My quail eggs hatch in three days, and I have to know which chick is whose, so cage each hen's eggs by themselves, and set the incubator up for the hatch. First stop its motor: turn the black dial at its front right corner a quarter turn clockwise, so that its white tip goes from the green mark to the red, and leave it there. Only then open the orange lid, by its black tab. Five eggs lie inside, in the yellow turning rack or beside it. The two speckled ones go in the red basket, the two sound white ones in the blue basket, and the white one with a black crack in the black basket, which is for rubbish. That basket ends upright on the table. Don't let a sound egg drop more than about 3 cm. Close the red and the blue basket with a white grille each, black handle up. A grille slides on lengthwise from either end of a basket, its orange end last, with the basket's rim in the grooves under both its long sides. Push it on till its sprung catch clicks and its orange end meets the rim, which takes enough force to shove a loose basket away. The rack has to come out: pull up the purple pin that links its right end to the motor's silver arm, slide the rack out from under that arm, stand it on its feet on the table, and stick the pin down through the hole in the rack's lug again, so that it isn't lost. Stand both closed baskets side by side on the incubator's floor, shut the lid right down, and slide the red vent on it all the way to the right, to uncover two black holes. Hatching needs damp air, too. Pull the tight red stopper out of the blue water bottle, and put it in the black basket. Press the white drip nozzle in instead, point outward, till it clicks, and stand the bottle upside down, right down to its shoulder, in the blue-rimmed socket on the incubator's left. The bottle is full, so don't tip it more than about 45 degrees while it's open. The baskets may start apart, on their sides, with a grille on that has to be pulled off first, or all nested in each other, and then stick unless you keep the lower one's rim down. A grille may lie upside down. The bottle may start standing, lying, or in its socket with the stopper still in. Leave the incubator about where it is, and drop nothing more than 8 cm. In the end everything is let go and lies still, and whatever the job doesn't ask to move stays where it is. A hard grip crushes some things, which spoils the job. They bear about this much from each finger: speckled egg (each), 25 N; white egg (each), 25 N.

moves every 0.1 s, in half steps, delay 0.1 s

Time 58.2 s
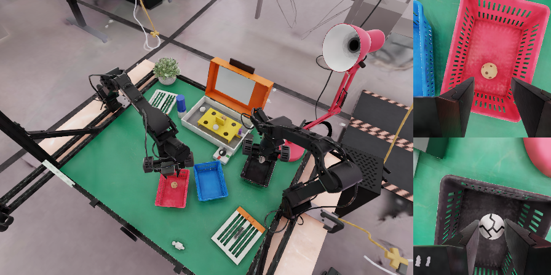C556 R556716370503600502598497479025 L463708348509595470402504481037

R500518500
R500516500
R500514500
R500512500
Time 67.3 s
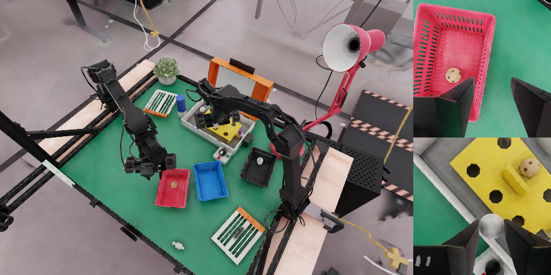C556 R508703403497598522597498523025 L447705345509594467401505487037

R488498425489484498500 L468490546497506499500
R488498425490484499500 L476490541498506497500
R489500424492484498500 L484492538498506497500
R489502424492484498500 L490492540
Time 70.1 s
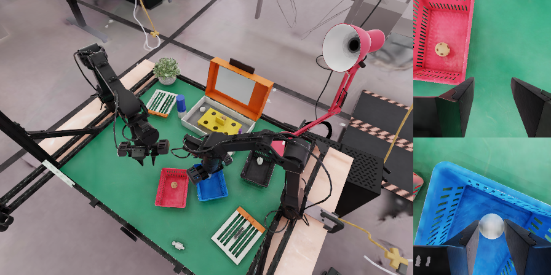C556 R501722355498600500583502555027 L441702358509593465401507492037

R500500500500500500509
hold
hold
hold
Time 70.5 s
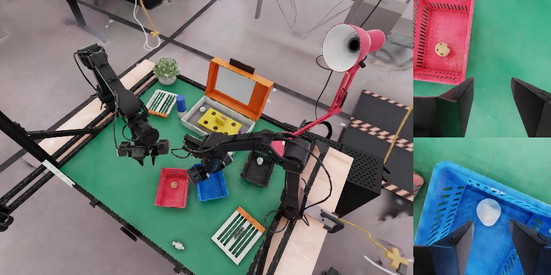C556 R501722355498600500583502556037 L441702358509593465401507492037

hold
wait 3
R503460498
R507420496
R510412527503514501500
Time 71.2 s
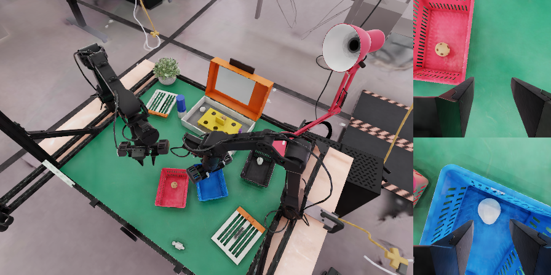C556 R501718355497600501583502556037 L441702358509593465401507492037

R517428556504528500500
R517454572507534500500
R517472572509534499500
R512488552506524498500
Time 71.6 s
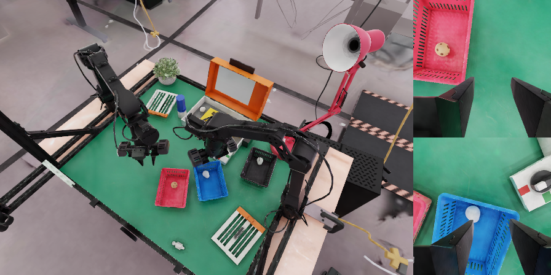C556 R504705365498600504592500540037 L441702358509593465401507492037

R512490552506526498500
R515488561507532500500
R514490552506526501500
R513492554504526500500
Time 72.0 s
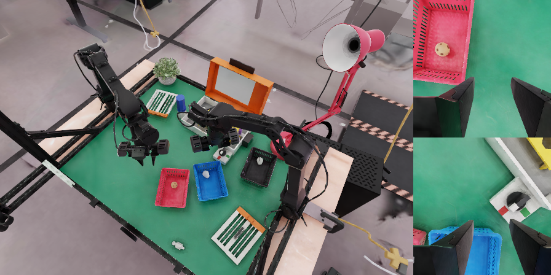C556 R507703376500600509598498521037 L441702358509593465401507492037

R513494561506530498500
R513494551506526498500
R513496551506526498500
R515494561507530500500
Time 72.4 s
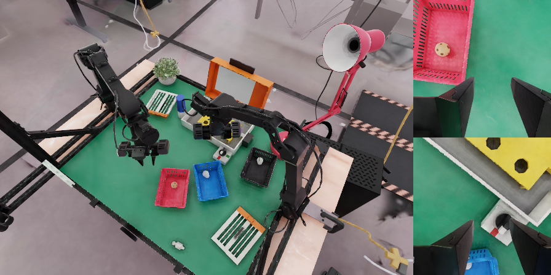C556 R509702386503599512600496503037 L441702358509593465401507492037

R514494552506526501500
R512496552504526500500
R513498561506530498500
R513498551506526498500
